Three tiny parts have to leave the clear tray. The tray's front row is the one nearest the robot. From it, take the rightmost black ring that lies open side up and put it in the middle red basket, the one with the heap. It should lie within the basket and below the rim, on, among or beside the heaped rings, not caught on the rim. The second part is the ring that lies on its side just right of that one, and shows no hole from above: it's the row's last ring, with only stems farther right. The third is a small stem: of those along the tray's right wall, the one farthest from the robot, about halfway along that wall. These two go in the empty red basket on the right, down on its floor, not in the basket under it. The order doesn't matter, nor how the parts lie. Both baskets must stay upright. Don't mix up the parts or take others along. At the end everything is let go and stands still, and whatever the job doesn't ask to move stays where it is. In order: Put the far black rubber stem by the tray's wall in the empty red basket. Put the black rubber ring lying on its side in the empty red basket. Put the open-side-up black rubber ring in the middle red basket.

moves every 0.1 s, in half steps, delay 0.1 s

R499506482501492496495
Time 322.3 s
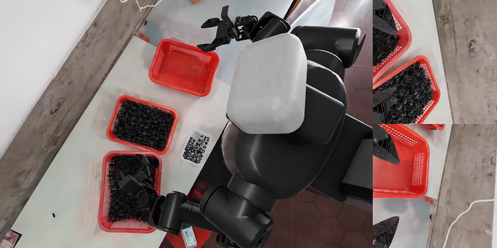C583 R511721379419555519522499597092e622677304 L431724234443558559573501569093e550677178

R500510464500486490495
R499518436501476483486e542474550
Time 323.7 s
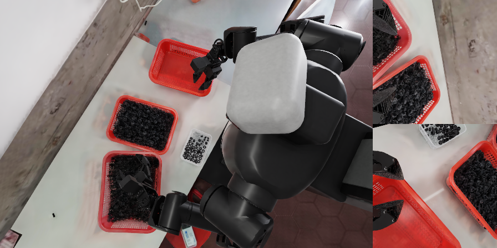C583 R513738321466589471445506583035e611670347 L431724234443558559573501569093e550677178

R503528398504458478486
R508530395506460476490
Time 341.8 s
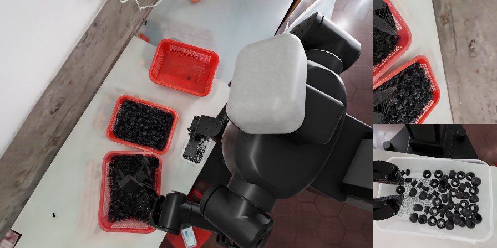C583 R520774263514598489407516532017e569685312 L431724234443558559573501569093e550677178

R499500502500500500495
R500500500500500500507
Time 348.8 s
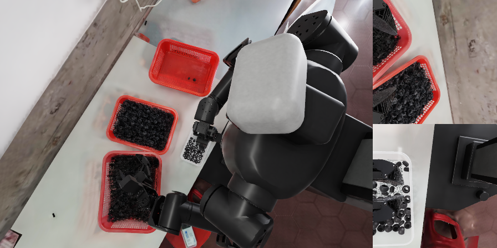C583 R523772249508596471462476410019e565680332 L431724234443558559573501569093e550677178

R505518496
R505512496
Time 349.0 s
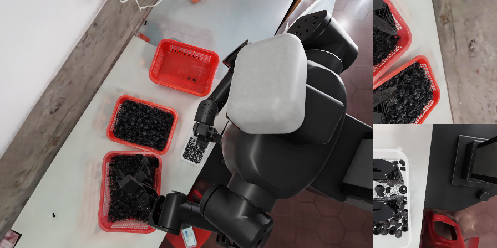C583 R524774248508596472462477410019e564680331 L431724234443558559573501569093e550677178

R502506497
R501504498
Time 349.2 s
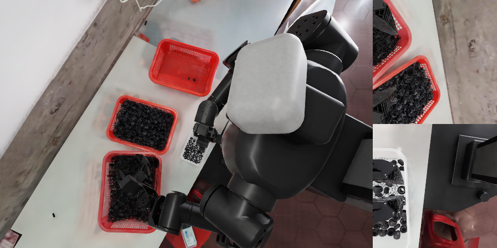C583 R524775248508596472462477410019e564680330 L431724234443558559573501569093e550677178

R500502500500498500495
R500502500500498500495
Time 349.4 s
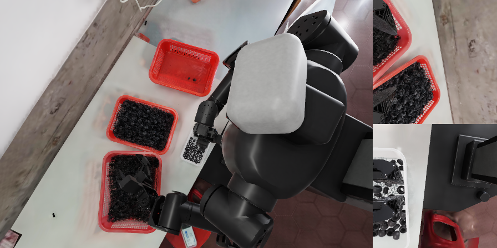C583 R524775248508596472462477410019e564680330 L431724234443558559573501569093e550677178

R500500500500500500494
R500500500502500501507
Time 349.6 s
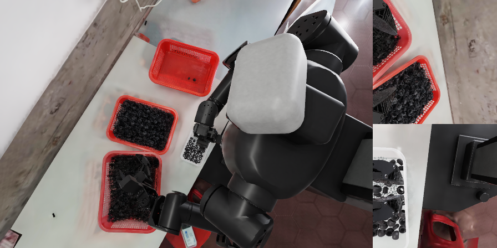C583 R524775248509596472463477410018e564680330 L431724234443558559573501569093e550677178

hold
hold
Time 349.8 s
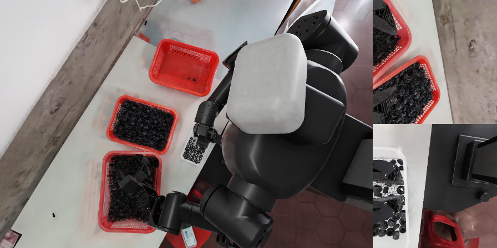C583 R524775248508596472463477410018e564680330 L431724234443558559573501569093e550677178

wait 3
R499480507498500499500
R497458513498500496500
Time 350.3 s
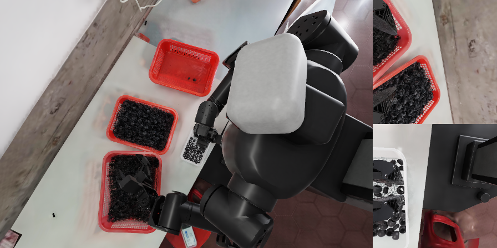C583 R524775248509596472463477410018e564680330 L431724234443558559573501569093e550677178

R479424524498502496500
R463398532497502498500
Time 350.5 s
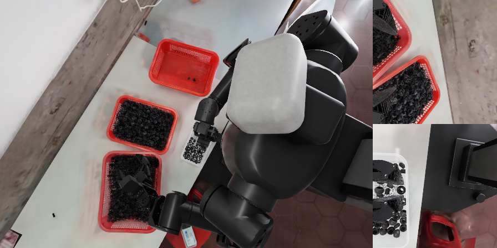C583 R525770250511595472462478410018e565680333 L431724234443558559573501569093e550677178

R419408533498506503500
R383428533498510509500
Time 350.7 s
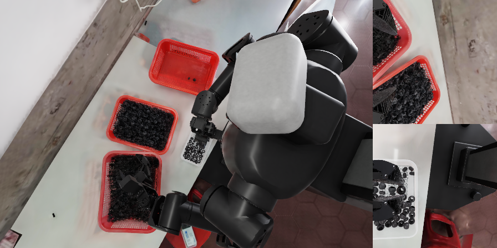C583 R521760253512595471461477411018e563678336 L431724234443558559573501569093e550677178

R363446533501510511500
R360458533503510512500
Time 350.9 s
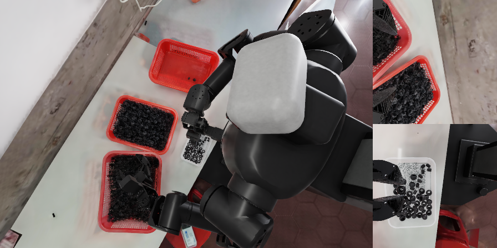C583 R509754256509595470459476412018e558675337 L431724234443558559573501569093e550677178

R357466531503512515500
R357470531505514516500
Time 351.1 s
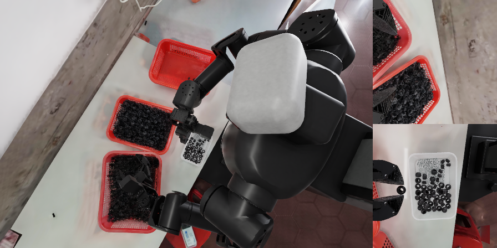C583 R496750259503596471457475413018e552673336 L431724234443558559573501569093e550677178

R360486531507514518500
R363498530507512521500
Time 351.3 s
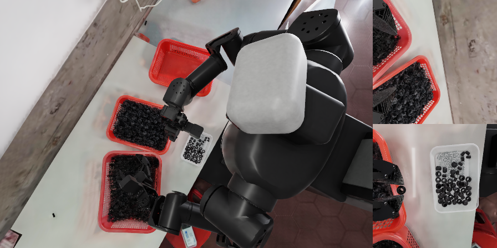C583 R482748261497596473455474415018e546670334 L431724234443558559573501569093e550677178

R402532525505510516500
R437556517503510512500
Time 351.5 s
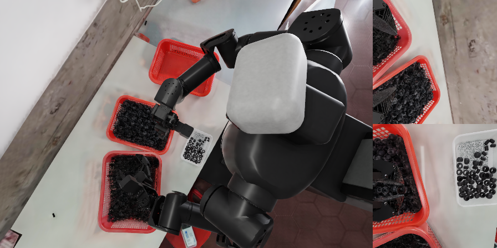C583 R469749264488596475453472416018e541668332 L431724234443558559573501569093e550677178

R477560510504506505500
R495546504503504502500
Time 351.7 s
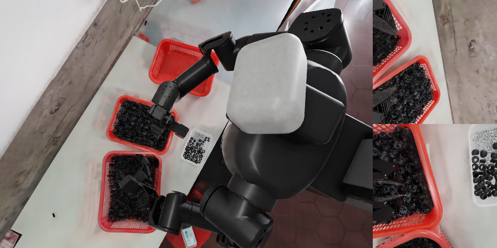C583 R464755266484596476452471417018e539667329 L431724234443558559573501569093e550677178

R500524500
R501508498
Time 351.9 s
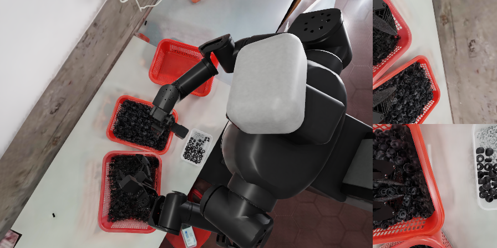C583 R464759266483596477451472417018e538668327 L431724234443558559573501569093e550677178

hold
hold
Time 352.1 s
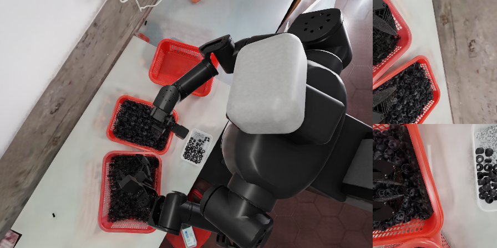C583 R464760266483596477451472417018e538668327 L431724234443558559573501569093e550677178

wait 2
R500498500500500500514
R500498500500500500510
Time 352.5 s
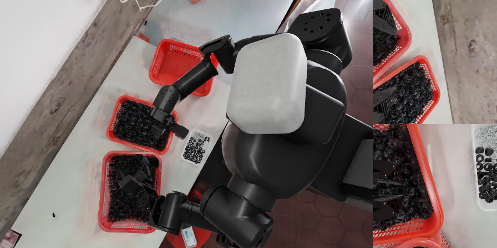C583 R464759266483596477451472417019e538668327 L431724234443558559573501569093e550677178

R500498500500500500507
hold
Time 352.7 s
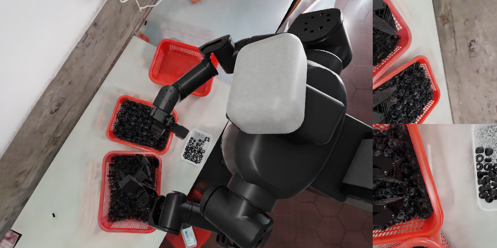C583 R464759266483596477451472417026e538668327 L431724234443558559573501569093e550677178

hold
hold
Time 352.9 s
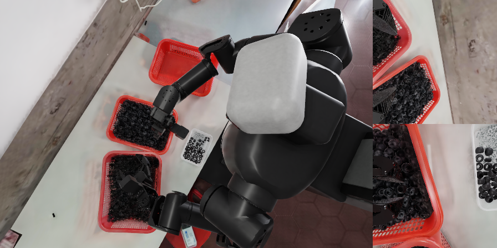C583 R464759266483596477451472417027e539668327 L431724234443558559573501569093e550677178

hold
R504478505
R507456511
R509430515499500502528
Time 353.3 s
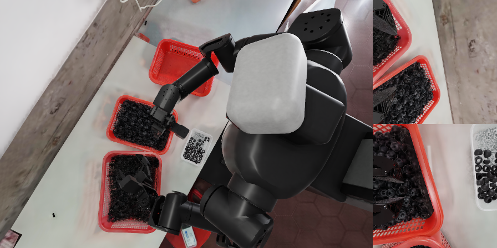C583 R465756267483596478451473417027e539668329 L431724234443558559573501569093e550677178

R512416517499500502528
R509422515499500502521
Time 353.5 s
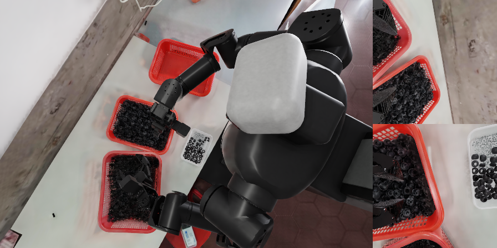C583 R466749268484596478451473417040e541668333 L431724234443558559573501569093e550677178

R507436511499500502508
R502466507e500488523
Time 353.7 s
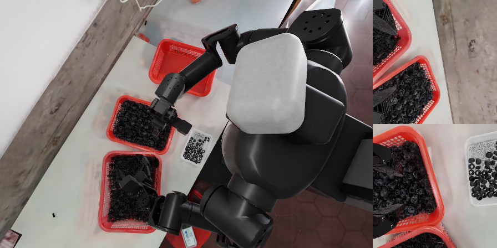C583 R467742270484596478451472418053e543667337 L431724234443558559573501569093e550677178

R499488502e497490513
hold
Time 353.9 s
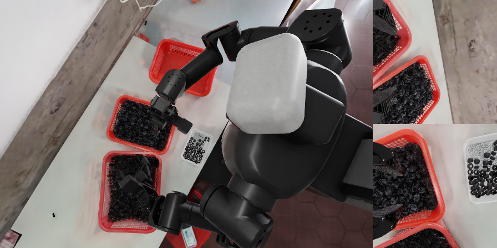C583 R467739270483596477450472418054e543666338 L431724234443558559573501569093e550677178

hold
hold
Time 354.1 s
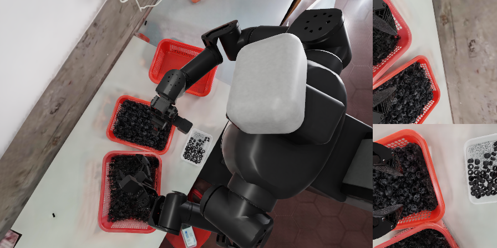C583 R467739270483596477451472418054e543666339 L431724234443558559573501569093e550677178

hold
hold
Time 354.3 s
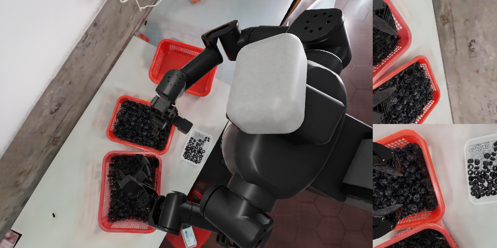C583 R467739270483596477451472418054e543666339 L431724234443558559573501569093e550677178

hold
hold
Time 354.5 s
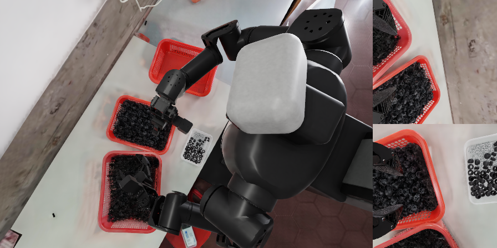C583 R467739270483596477451472418054e543666339 L431724234443558559573501569093e550677178

hold
hold
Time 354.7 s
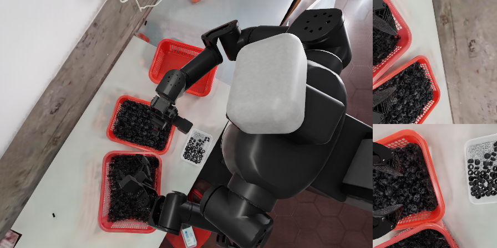C583 R467739270483596477451472418054e543666339 L431724234443558559573501569093e550677178

hold
hold
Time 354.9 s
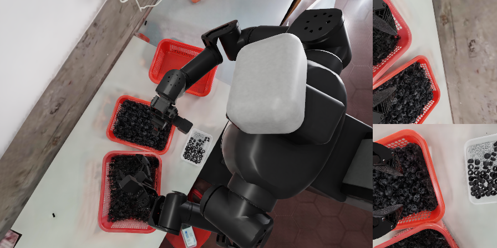C583 R467739270483596477451472418054e543666339 L431724234443558559573501569093e550677178

hold
hold
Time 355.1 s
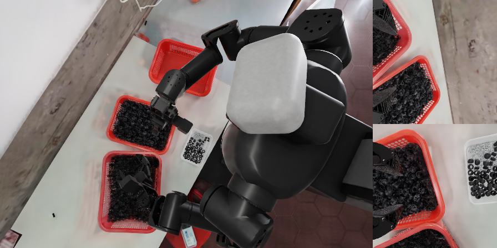C583 R467739270483596477451472418054e543666339 L431724234443558559573501569093e550677178

done
